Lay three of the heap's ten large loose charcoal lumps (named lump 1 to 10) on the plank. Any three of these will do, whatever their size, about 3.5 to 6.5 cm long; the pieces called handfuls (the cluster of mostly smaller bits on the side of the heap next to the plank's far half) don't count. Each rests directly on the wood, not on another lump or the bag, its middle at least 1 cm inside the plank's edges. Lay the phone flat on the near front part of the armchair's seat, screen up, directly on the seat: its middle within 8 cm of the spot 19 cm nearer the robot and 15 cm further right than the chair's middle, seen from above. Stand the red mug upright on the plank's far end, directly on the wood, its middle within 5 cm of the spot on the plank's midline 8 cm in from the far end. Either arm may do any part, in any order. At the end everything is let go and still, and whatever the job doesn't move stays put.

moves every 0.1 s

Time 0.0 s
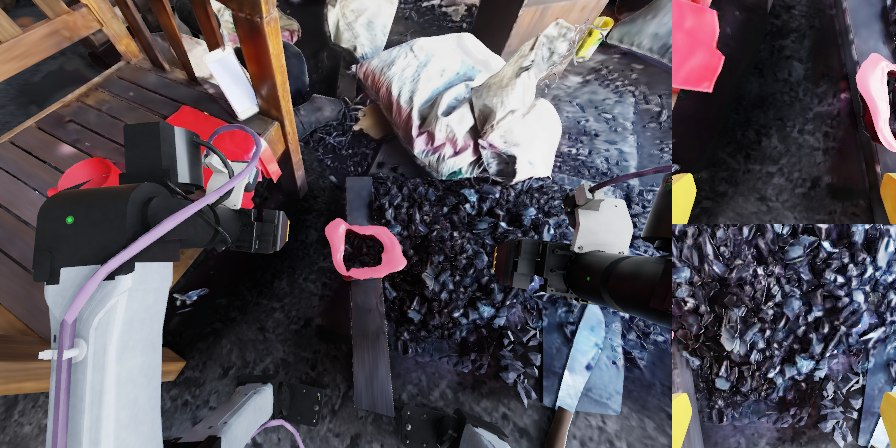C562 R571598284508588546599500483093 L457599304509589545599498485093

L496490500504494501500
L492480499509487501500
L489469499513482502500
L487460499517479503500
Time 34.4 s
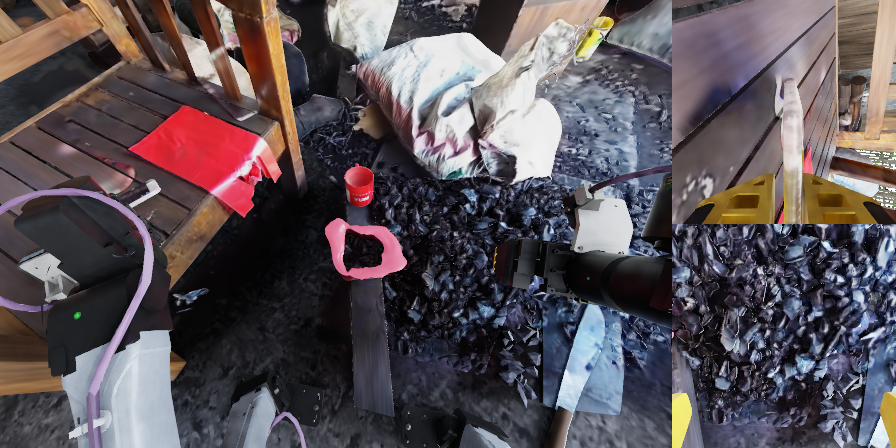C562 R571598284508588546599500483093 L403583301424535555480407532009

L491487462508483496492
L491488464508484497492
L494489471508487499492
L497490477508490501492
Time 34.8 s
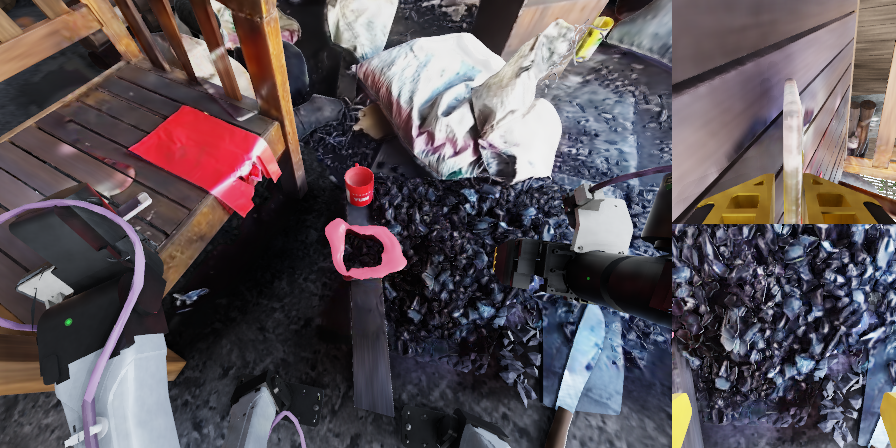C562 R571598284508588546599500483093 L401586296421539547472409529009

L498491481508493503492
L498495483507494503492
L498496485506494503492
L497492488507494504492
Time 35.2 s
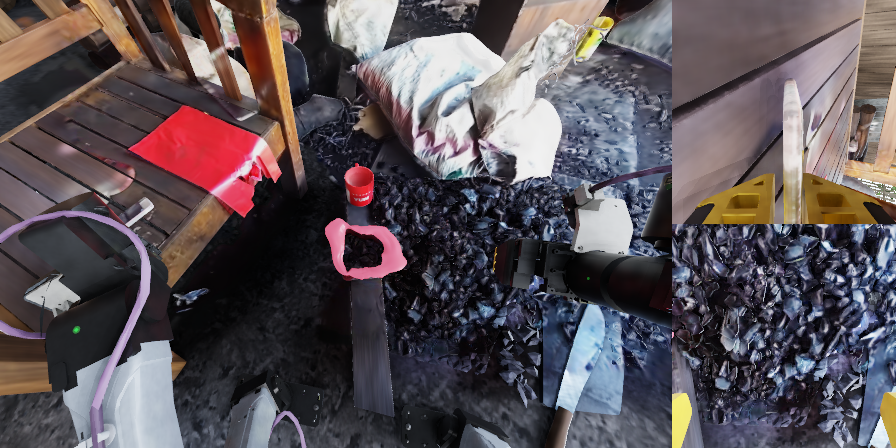C562 R571598284508588546599500483093 L401588294421540546470409527009

L497495488506494504492
L496496488505494504492
L496495488504495503492
L496494488503495503492
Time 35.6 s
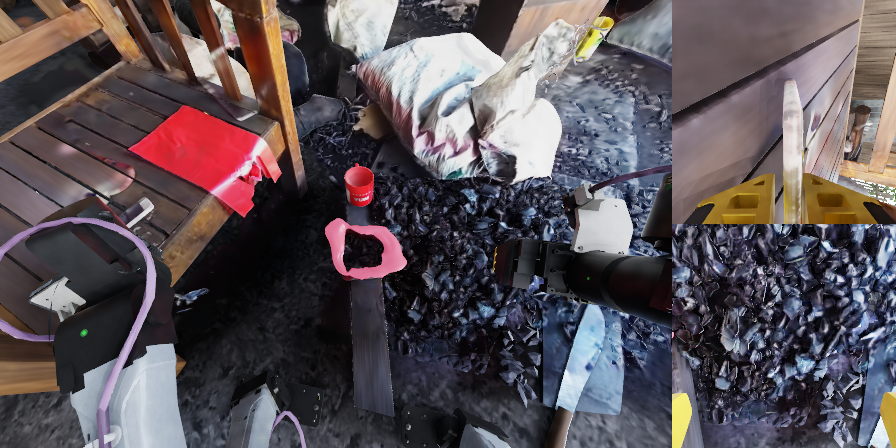C562 R571598284508588546599500483093 L401589294420538547470408525009

L497494488503495503492
L497494488503495503492
L497494488503495503492
L497494488503495503492
L496494489502495503492
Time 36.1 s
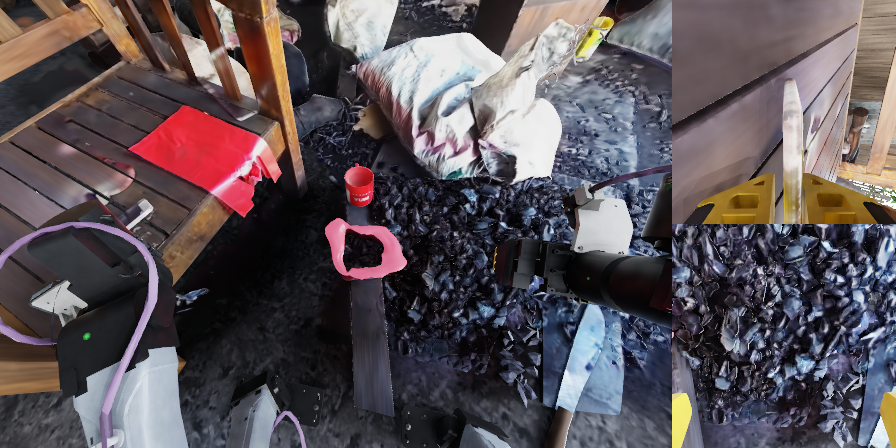C562 R571598284508588546599500483093 L401589293419537546471407523009

L497494492502496503492
L498494496502498502492
L500495499
L500495501
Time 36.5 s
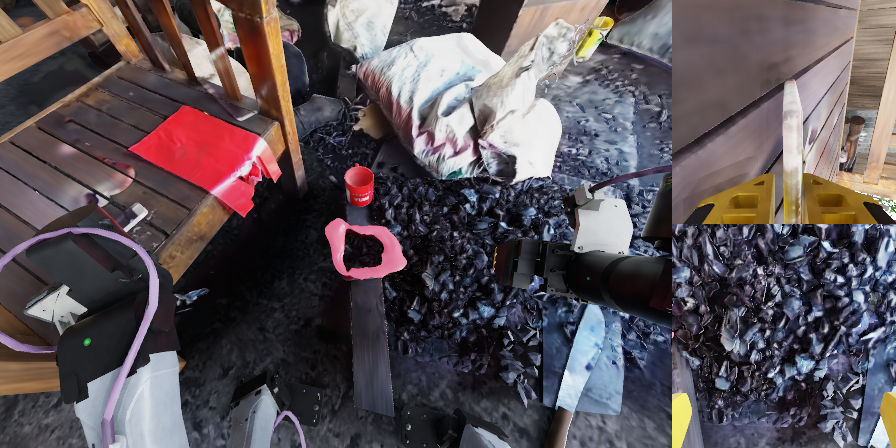C562 R571598284508588546599500483093 L400588291417536543471407522009

L500495502
L500496502
L500496502
L501497502
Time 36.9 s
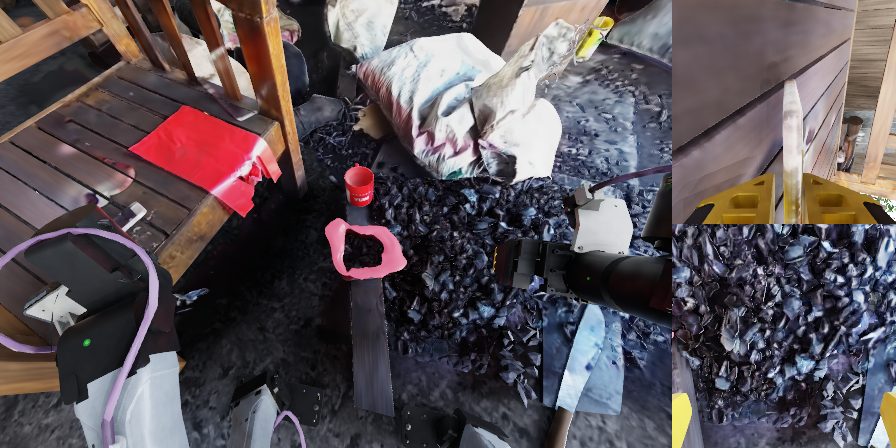C562 R571598284508588546599500483093 L400588291417535543471407521009

L501497502
L501498501
hold
hold
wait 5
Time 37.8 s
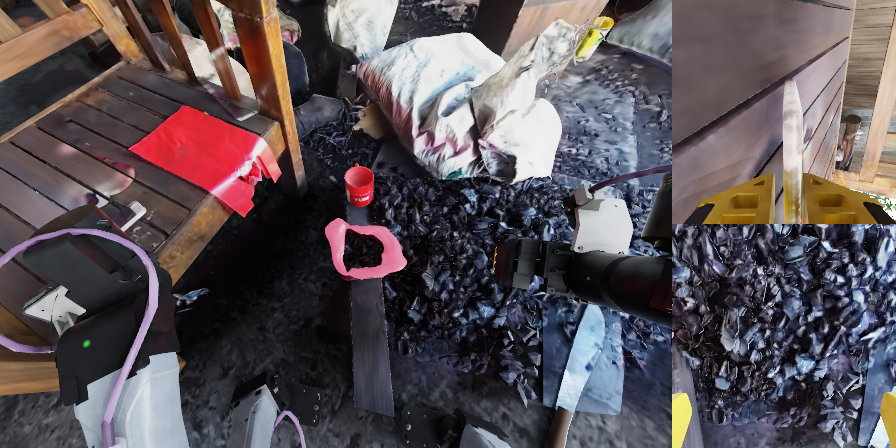C562 R571598284508588546599500483093 L400588291417535544472406521009

hold
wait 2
L500502500
L500504500
L500507500
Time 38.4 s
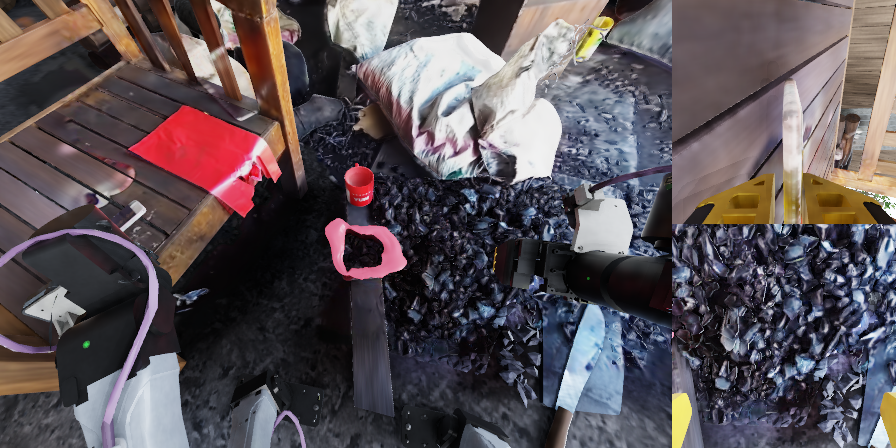C562 R571598284508588546599500483093 L400587291417534544472406520009

L500511500
L500514500
L500515501
L499514501
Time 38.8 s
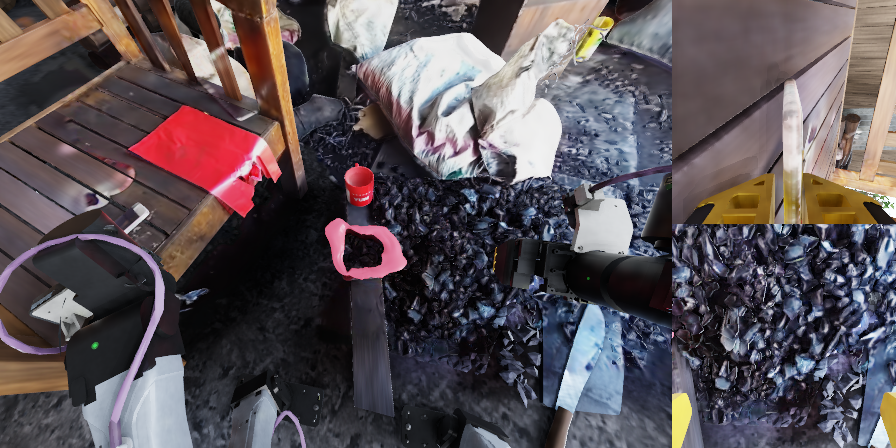C562 R571598284508588546599500483093 L400589291417534545472406520009

L500514501
L500516501
L500518501497500499492
L500518501496500498492
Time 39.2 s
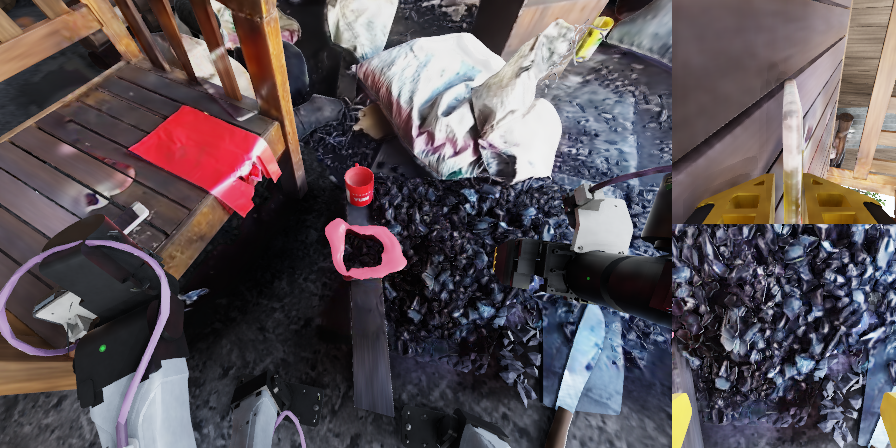C562 R571598284508588546599500483093 L400589291417531546474405517009

L500518500496500498492
L500500500500500500492
hold
hold
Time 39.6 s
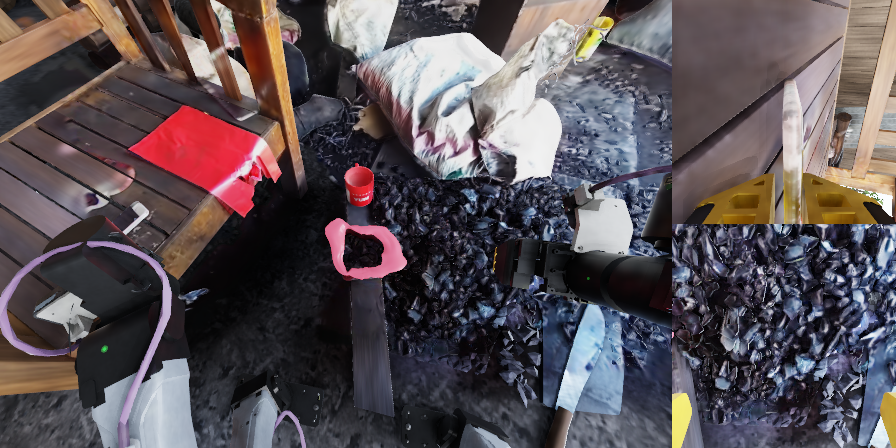C562 R571598284508588546599500483093 L400589291417530546475405517009

hold
L500500501494501494514
L499499501489501489512
L502501499485503484509
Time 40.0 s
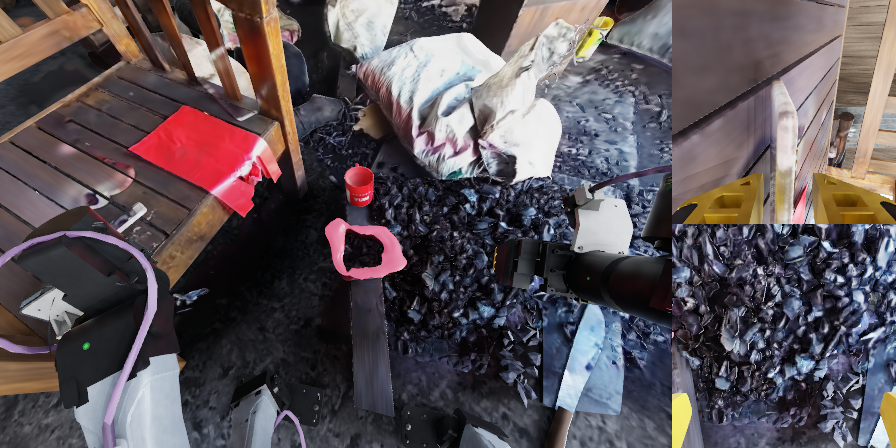C562 R571598284508588546599500483093 L399585292418534546472406519021

L507512496482504480500
L515523490481505480500
L521528486482506481500
L526525484482508486500
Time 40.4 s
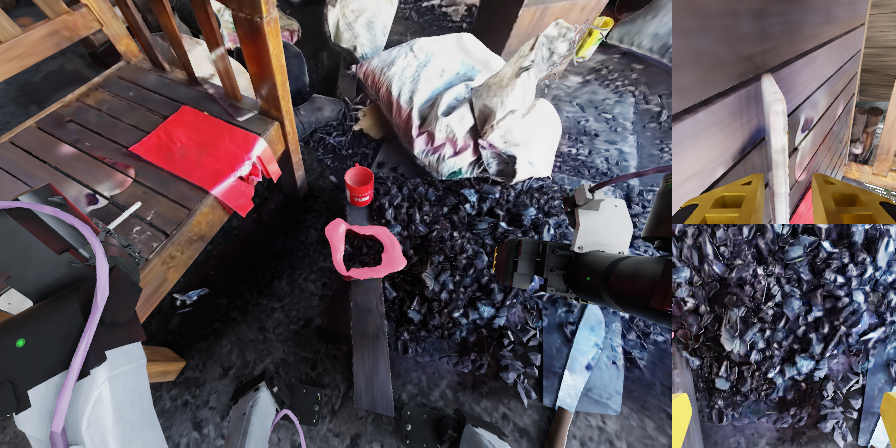C562 R571598284508588546599500483093 L402583290425548545463412530020

L527518483482510491500
L527509485481513498500
L528502485480515504500
L529500487479518507500
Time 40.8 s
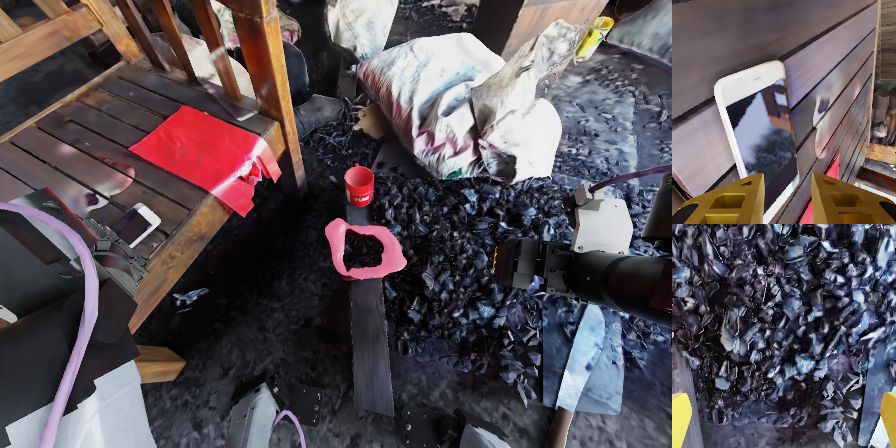C562 R571598284508588546599500483093 L408581288429551549468415543020

L527500486477518508500
L524501485476517510500
L524501485475516511500
L523501484475516512500
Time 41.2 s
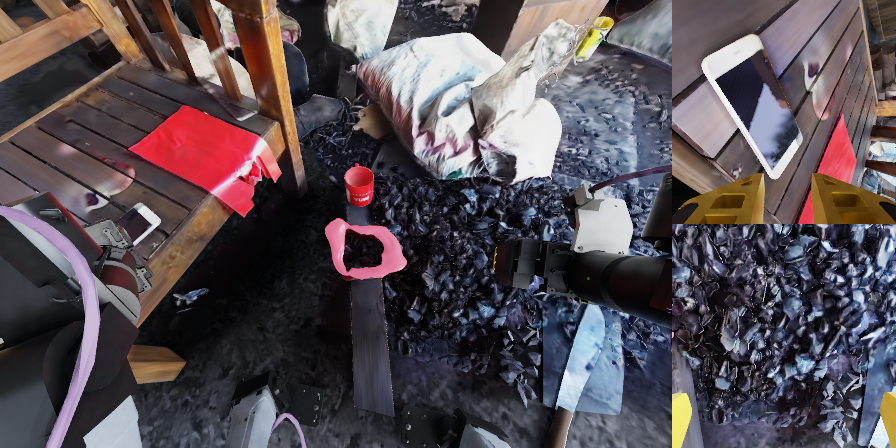C562 R571598284508588546599500483093 L416576286434550556488419558020

L521500483475515512500
L512505483479509509500
L505511485483504505500
L501516488486500502500
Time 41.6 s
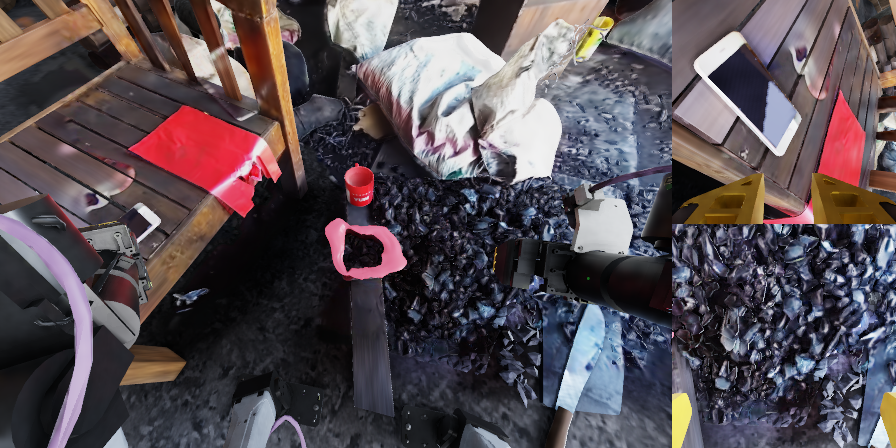C562 R571598284508588546599500483093 L420573284435549558502425566020

L500515490488499501500
L500514491489499500500
L500514492490499500500
L500511493492499500500
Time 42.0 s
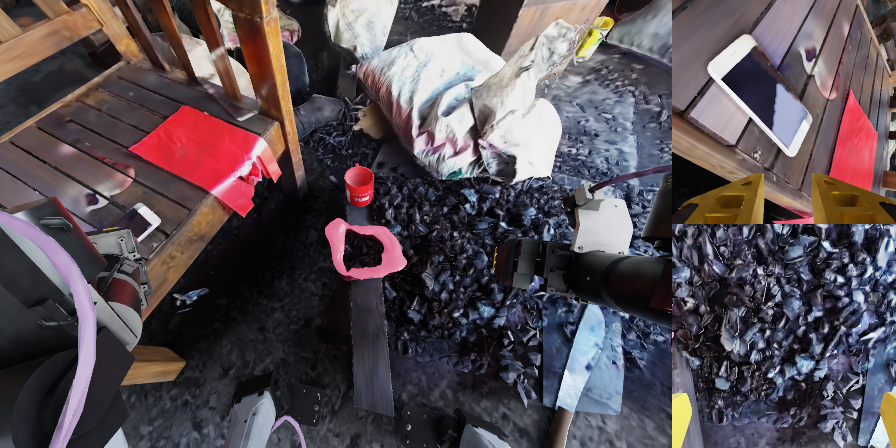C562 R571598284508588546599500483093 L420575283435551556503428570020

L501508494494499500500
L500506497496499500500
L500503498
hold
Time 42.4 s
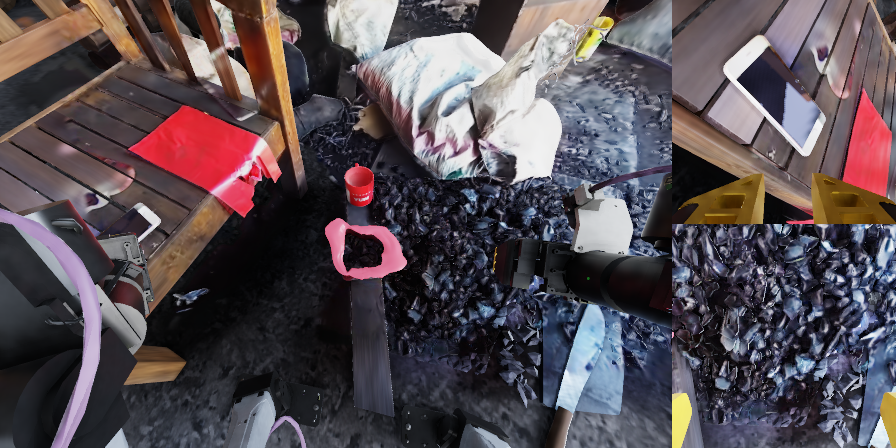C562 R571598284508588546599500483093 L421577281434554553503431573020

hold
hold
hold
R502513506498501501466
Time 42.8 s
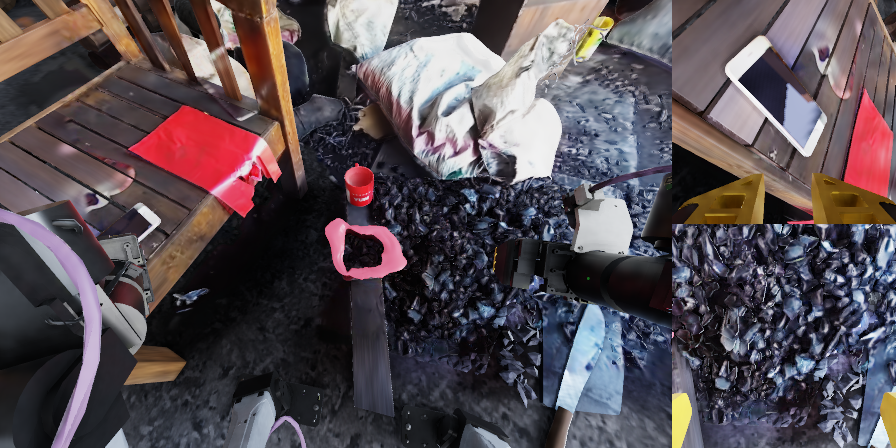C562 R571598284508588546599500483086 L421577281434554553503432573020

R504527512495503501466
R506540518493504502482
R506533518494504501500
R508532521495505501500
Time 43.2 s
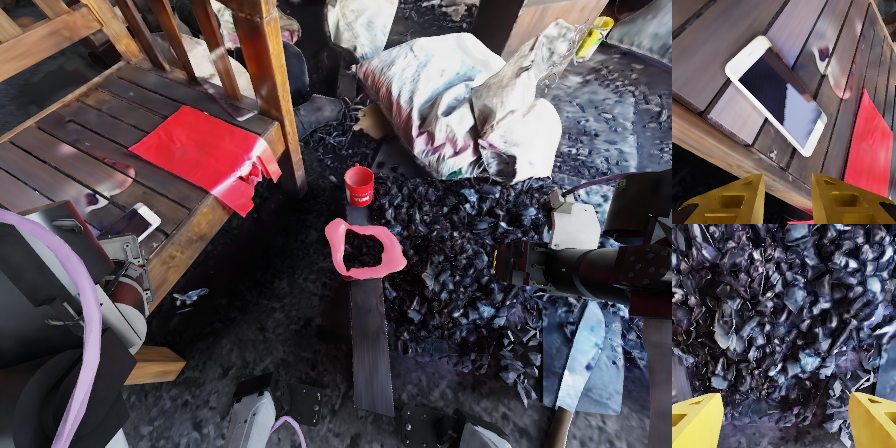C562 R572608287506592539598502482060 L421577281434554553503432573020

R509532522496506500500
R509540523495507500500
R508534519495506500500
R508533519495506500500
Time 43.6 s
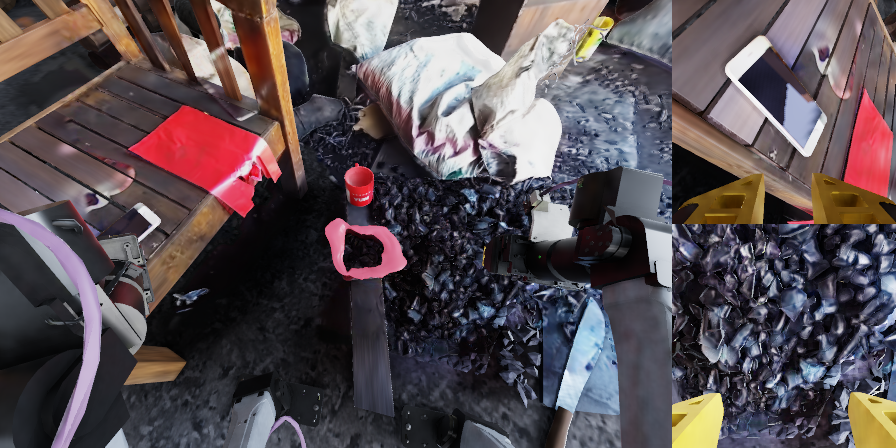C562 R573619293505594533598502478060 L421577281434554553502432573020

R509533520496506500500
R508539521494506500500
R506535517494506500500
R506530515495505500500
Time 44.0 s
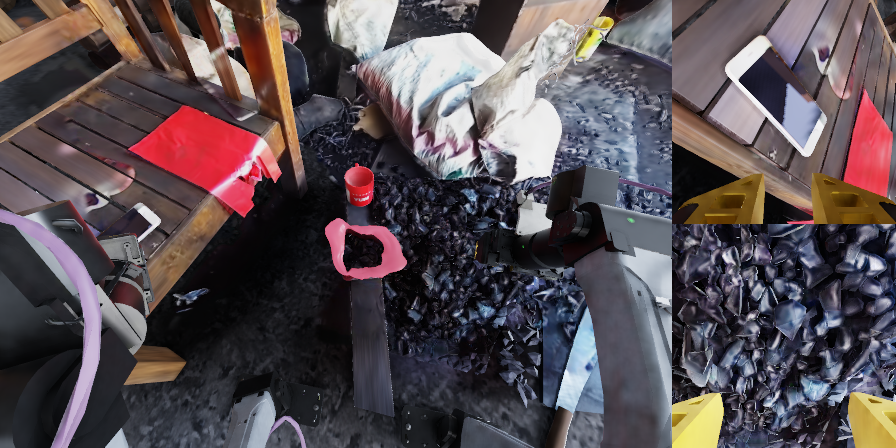C562 R575629298505596527597502475060 L421577281434554553502431573020

R505525512496505500500
R505525511496505500500
R504524509496505500500
R503522506496504499500
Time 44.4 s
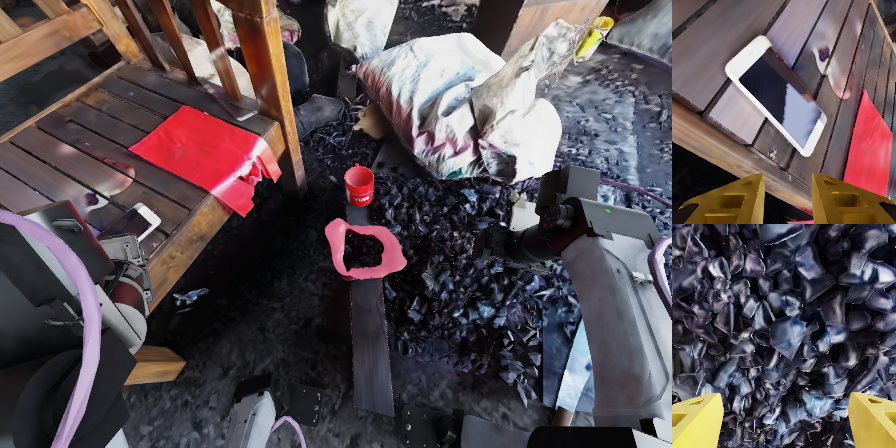C562 R577634302505597524596502472060 L421577281434554553502431573020

R502518505496503499500
R502517504496503499500
R502517503496503500500
R502516503496503500500
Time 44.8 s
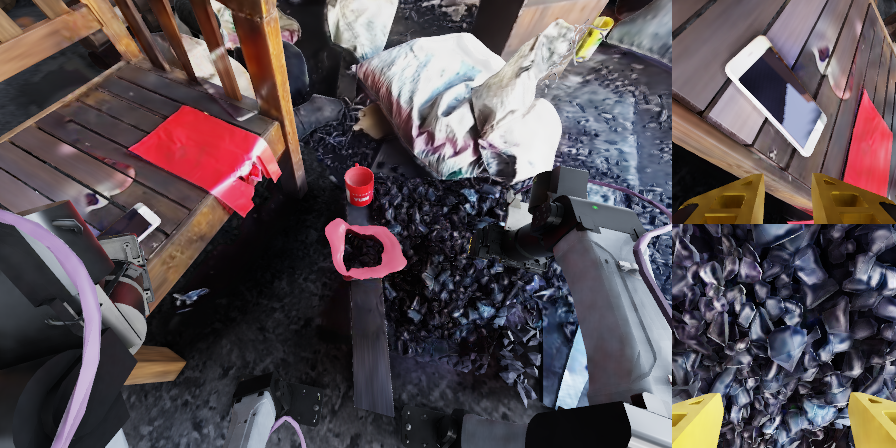C562 R577638303505597523596502471060 L421577281434554553502431573020

R502515503496503500500
R502513502497503499500
R502510501497503499500
R501507500498502499500
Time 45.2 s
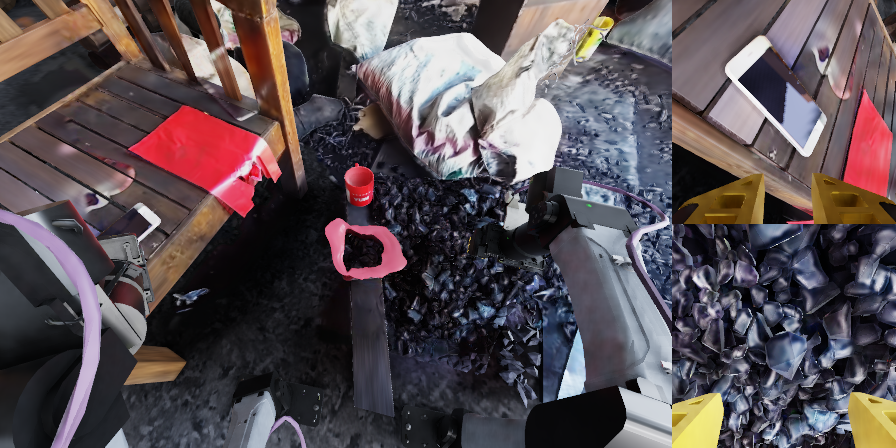C562 R577639304505598522595502470060 L421577281434554553502431573020

R501507499498502499500
R500507499498502499500
R500507499497502499500
R500507498497501500500
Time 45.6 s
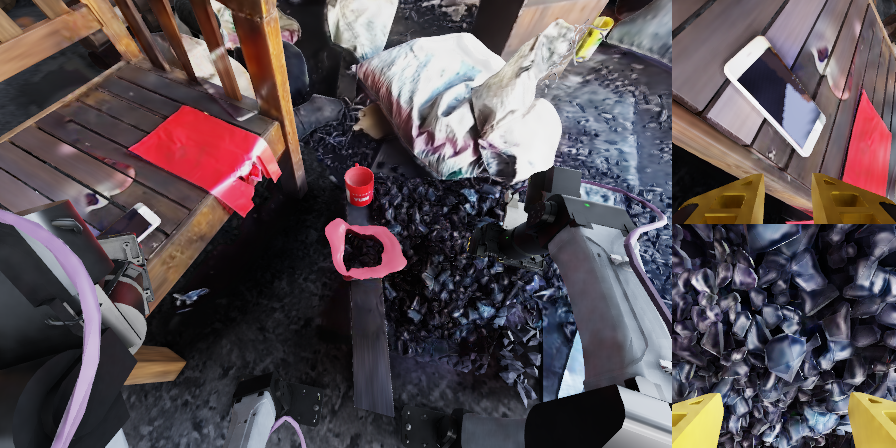C562 R577640304506598521595501469060 L421576281434553553502431572020

R500506498
R500503498
R500501498
R500501498
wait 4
R500511501
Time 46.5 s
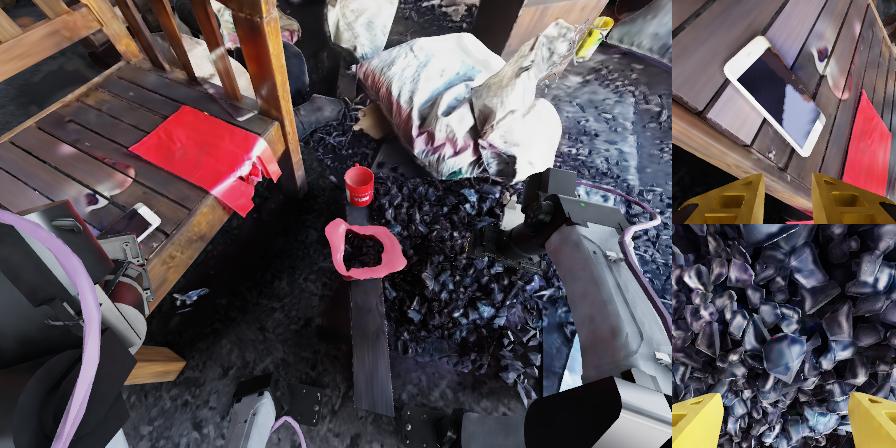C562 R577641304506598519595501469060 L421576281434553553502431572020

R501520503
R501520505
R502519508
R503514510503501499500
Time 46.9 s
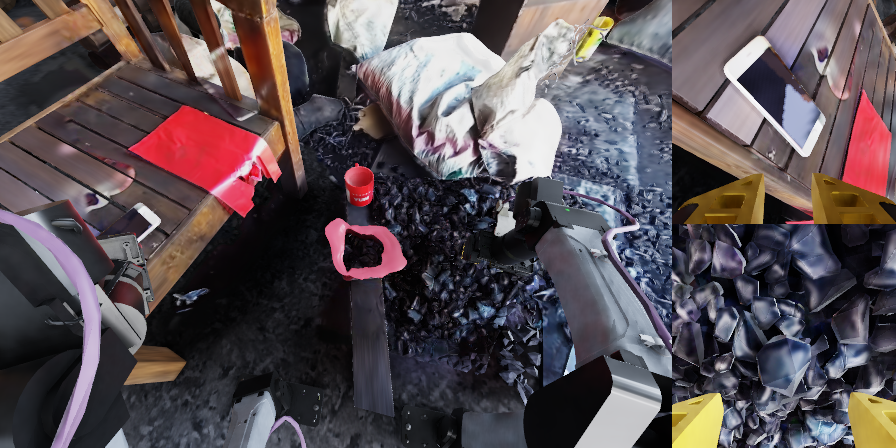C562 R577648303505599516595501469060 L421576281434553553502431572020

R503513510504500499500
R502511509503500499500
R502509508503500499500
R502508507
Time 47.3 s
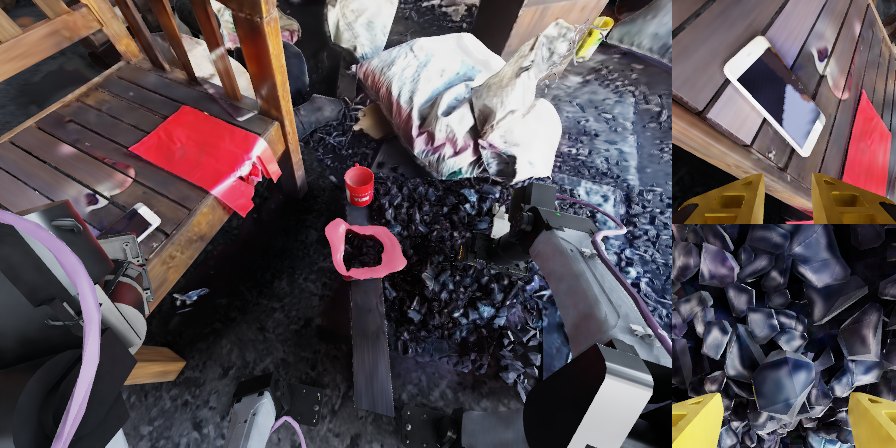C562 R577652304505598517595501468060 L421576281434553553502431572020

R501508506
R501509506
R501509506
R501506506
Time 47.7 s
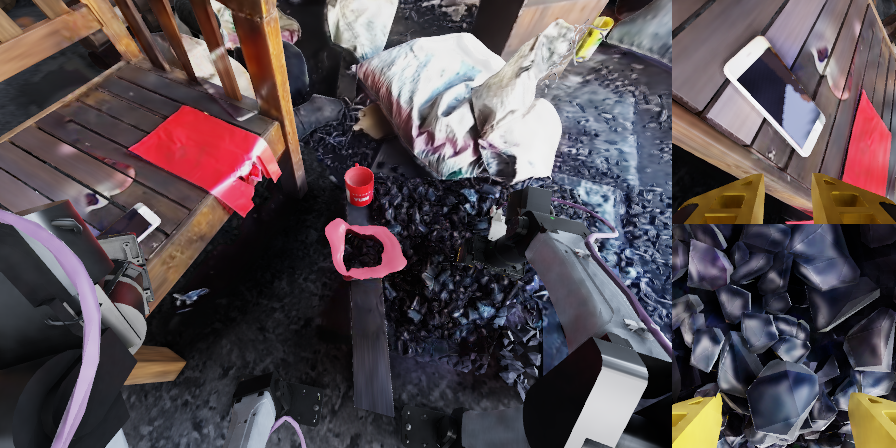C562 R578655304505598517595501468060 L421576281434553553502431572020

R501503506
R501500505
R501500505
R501500504
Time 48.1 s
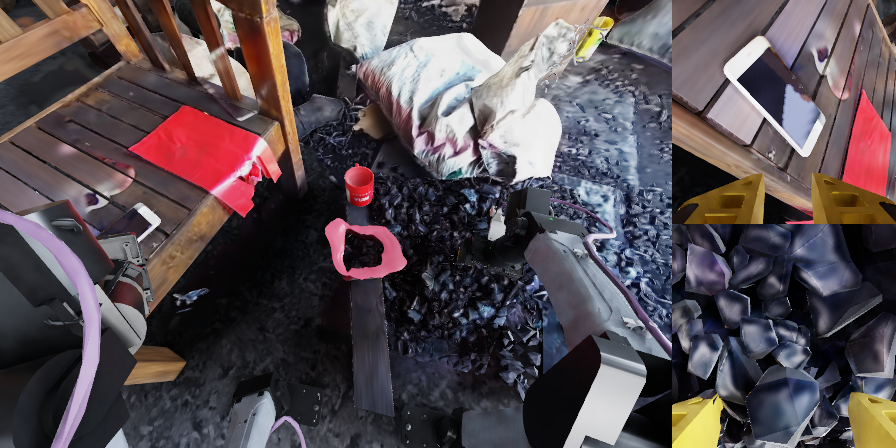C562 R578655305505598518595501468060 L421576281434553553502431572020

R501500504
R500500503
R500500502
hold
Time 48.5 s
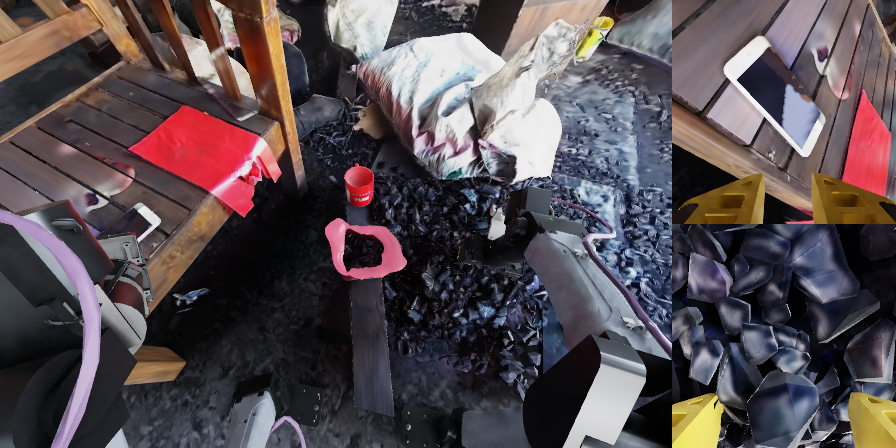C562 R578655305506598519595501468060 L421576281434553553502431572020

R500500501500500500495
R499500501500500500495
R499500500500500500492
R500500500500500500492
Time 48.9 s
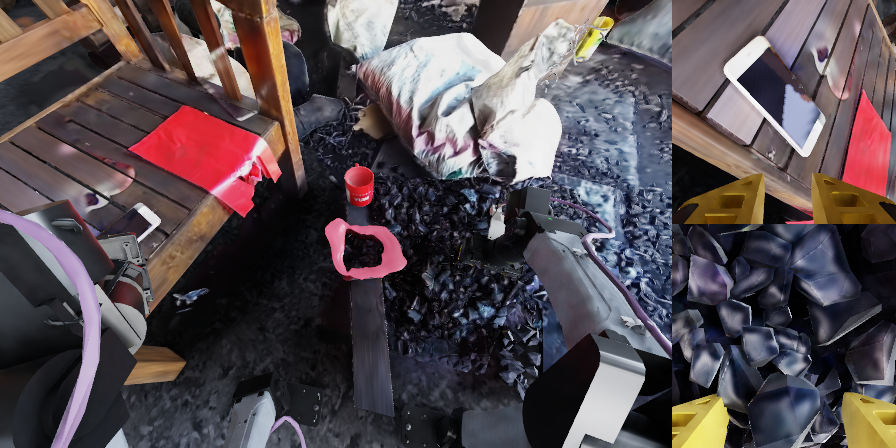C562 R578656306506598519595501468052 L421576281434553553502431572020

R500500500500500500492
R500500500500500500492
R500500500500500500492
R500500500500500500492
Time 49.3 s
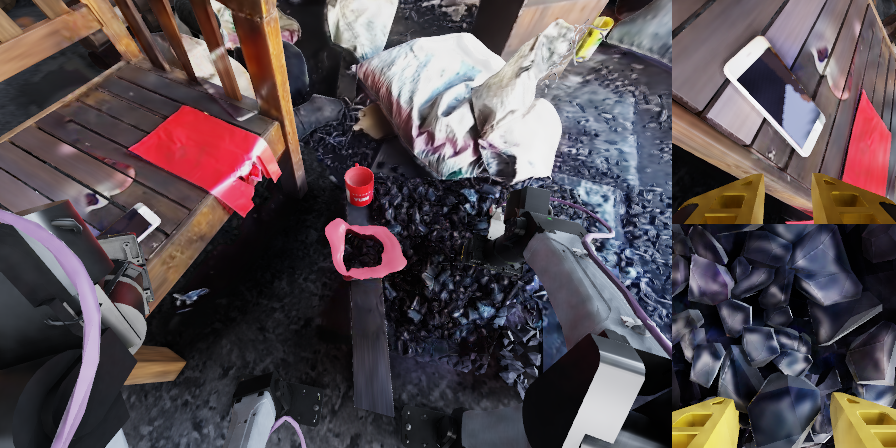C562 R578656306506598519595501468040 L421576281434553553502431572020

R500500500500500500492
R500500500500500500492
R500500500500500500492
R500500500500500500492
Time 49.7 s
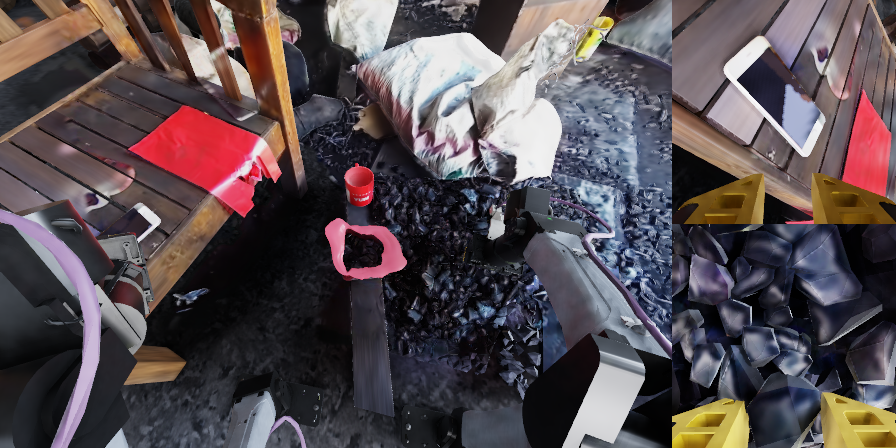C562 R578656306506598519595501468031 L421576281434553553502431572020

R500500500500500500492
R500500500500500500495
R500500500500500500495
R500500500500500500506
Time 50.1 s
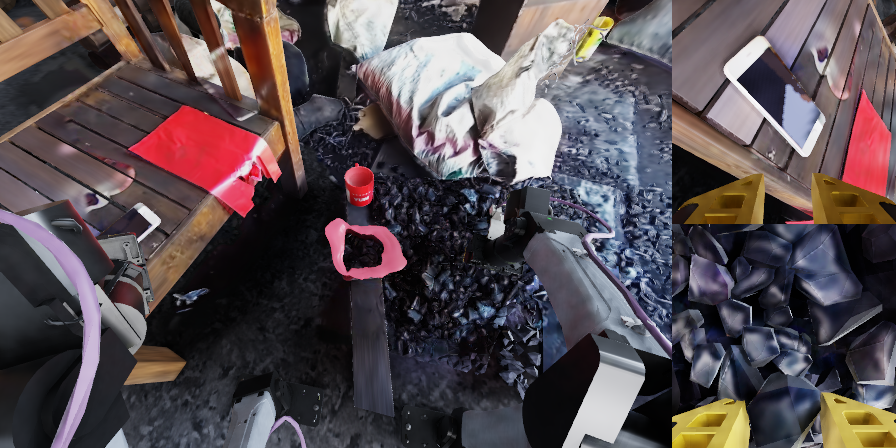C562 R578656306506598519595501468031 L421576281434553553502431572020

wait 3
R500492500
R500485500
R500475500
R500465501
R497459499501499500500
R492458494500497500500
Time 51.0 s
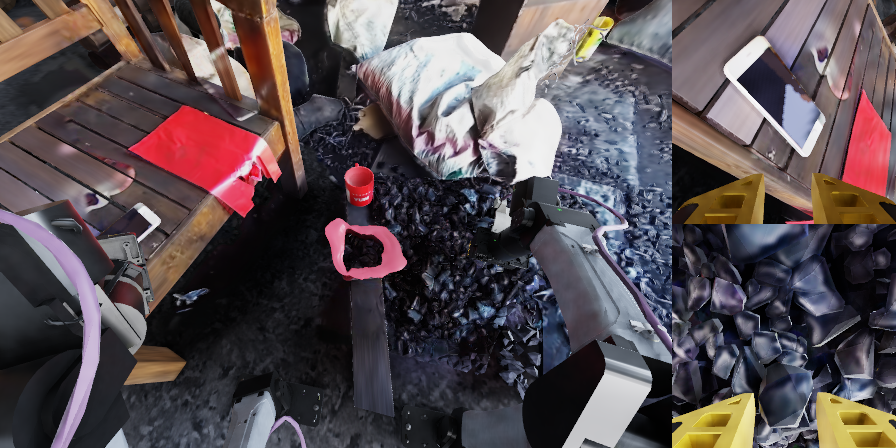C562 R578650307506598520595501469027 L421576281434553553502431572020

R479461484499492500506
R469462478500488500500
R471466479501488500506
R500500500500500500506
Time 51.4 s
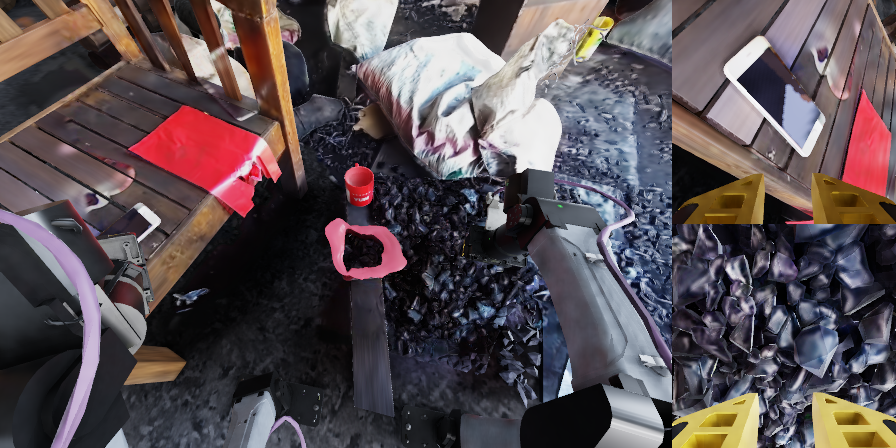C562 R571641305505598522597500476022 L421576281434553553502431572020

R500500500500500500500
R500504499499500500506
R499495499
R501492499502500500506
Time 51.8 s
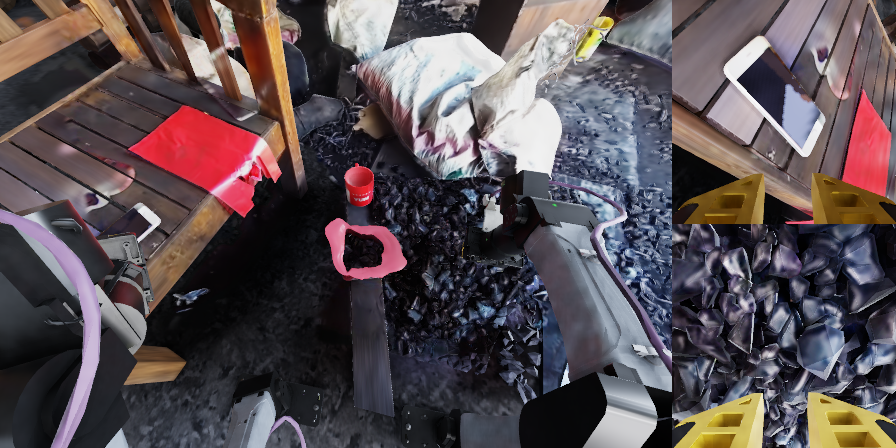C562 R571644305504598519597500476017 L421576281434553553502431572020

R501492499
R501492499502500499506
R501492499
R501492499502500500506
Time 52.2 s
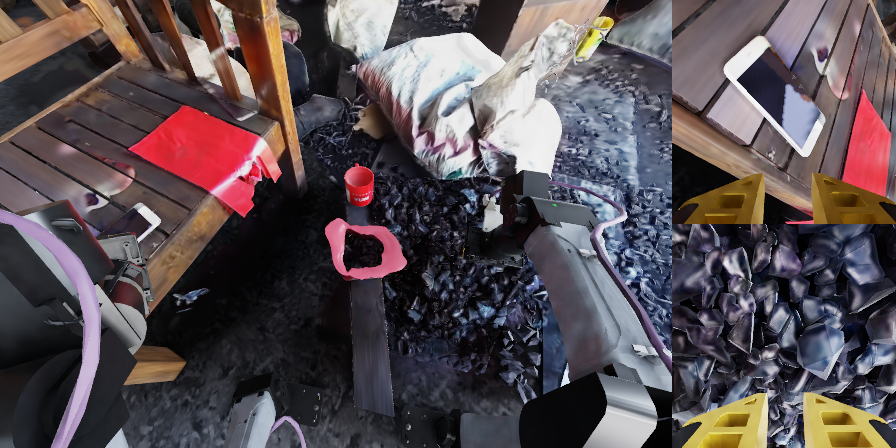C562 R571644305504598519597500476013 L421576281434553553502431572020

R501493499
R501493499502500500506
R500495499
R499497499500500500506
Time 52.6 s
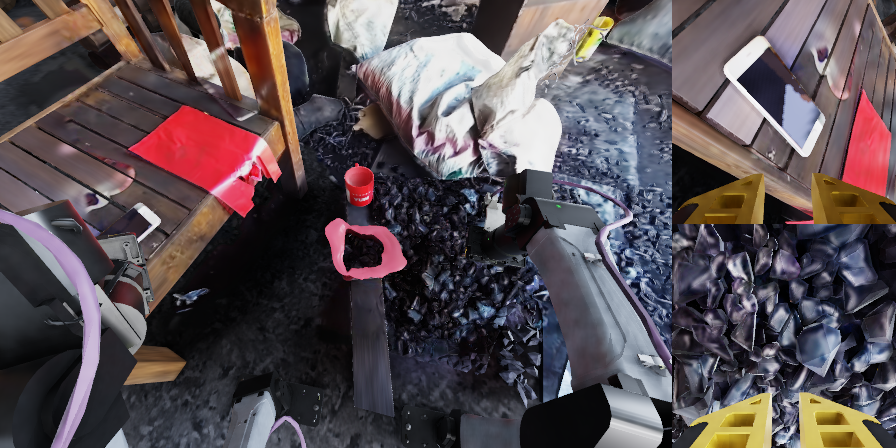C562 R571642305505598521597500476009 L421576281434553553502431572020

hold
R499501499499500500506
hold
R500501499499500500506
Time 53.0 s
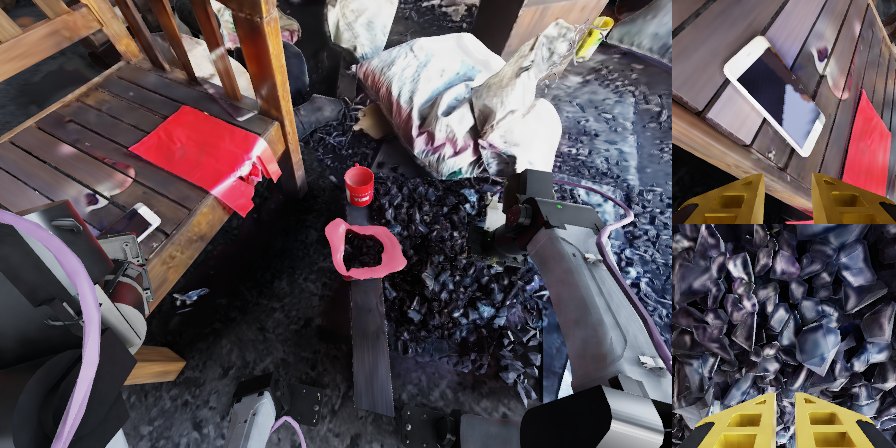C562 R571642305505598521597500476004 L421576281434553553502431572020

hold
R500501500499500500506
hold
R501500501500500500506
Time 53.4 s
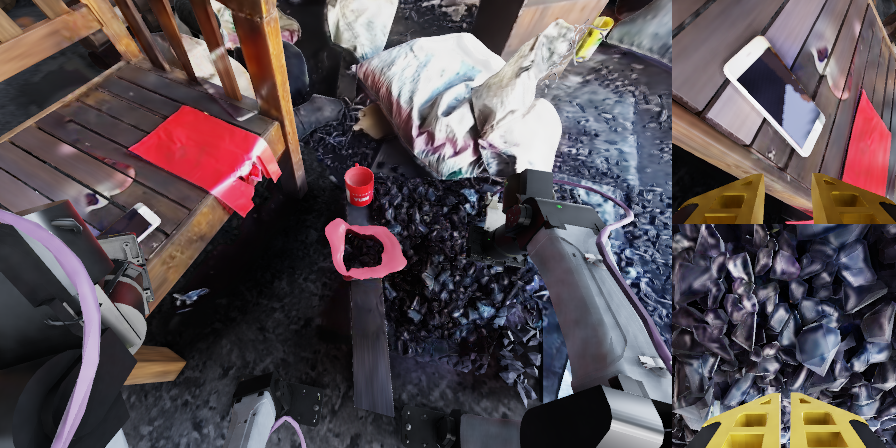C562 R571642305505598521597500476000 L421576281434553553502431572020

R501500501
hold
R506501501500497500540
R510501502501495500540
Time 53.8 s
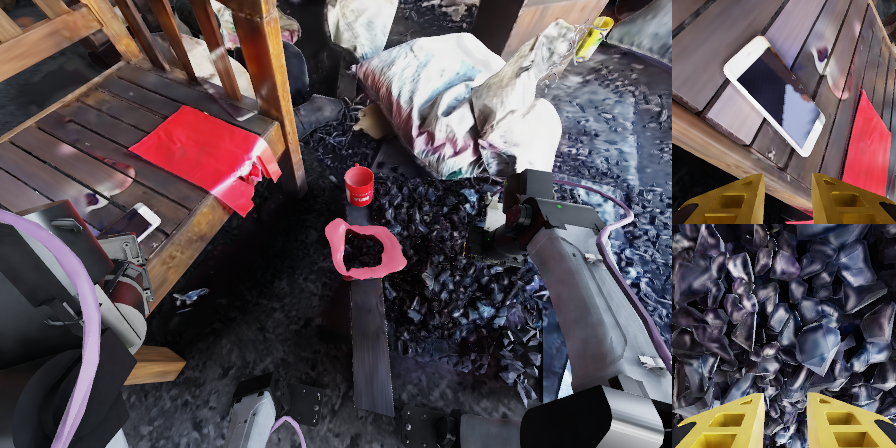C562 R571642305505598521597500477028 L421576281434553553502431572020

R513501502501493500539
R512501503501492500517
R510502503500492501509
R508502504500491501500
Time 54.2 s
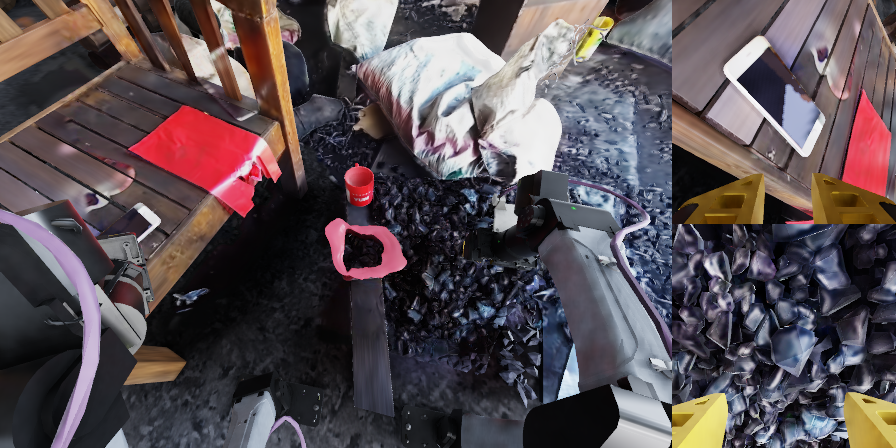C562 R576641304506598521598498481055 L421576281434553553502431572020

R508503504500492502500
R506505504500492502500
R503505504500493503500
R500505504500495503500
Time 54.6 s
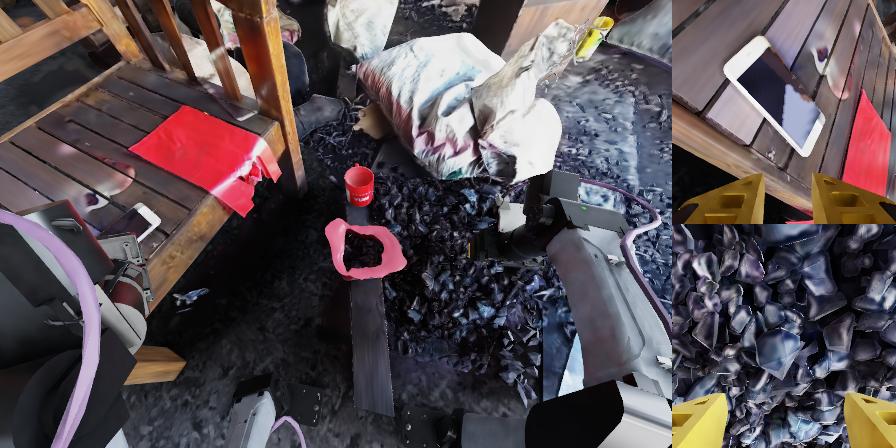C562 R578641304506597522599498485056 L421576281434553553502431572020

R499504504500496503500
R498504504500497503500
R499504504500497503500
R499504504500498503500
